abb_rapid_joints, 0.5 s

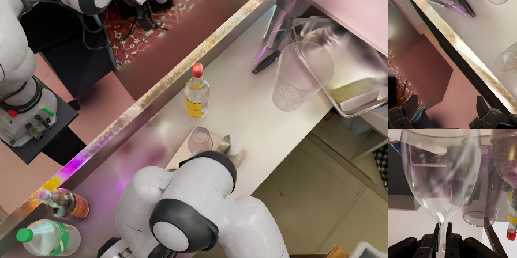R joints 67 49 44 -135 -73 50 5, 124 -157 138, 99 -12 13, 12 99 -1, 12. L joints 32 -50 -54 -146 -50 122 53, 407 254 303, 29 -14 -95, -70 -71 -11, 86. Camera -26 -257 1213, 25 21 -95, 64 -77 0
T_ROB_R: MoveAbsJ [67.2,49.3,44.3,-135.3,-72.8,50.2,4.6], vmax, fine, tool0;
T_ROB_R: g_MoveTo 11.9;
T_ROB_L: MoveAbsJ [31.7,-50.2,-53.7,-146.3,-50.1,122.2,52.9], vmax, fine, tool0;
T_ROB_L: g_MoveTo 85.8;

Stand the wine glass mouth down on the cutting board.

T_ROB_R: MoveAbsJ [67.0,49.7,44.2,-135.4,-73.2,50.0,4.9], vmax, fine, tool0;
T_ROB_R: g_MoveTo 46.1;
T_ROB_L: g_MoveTo 86.2;
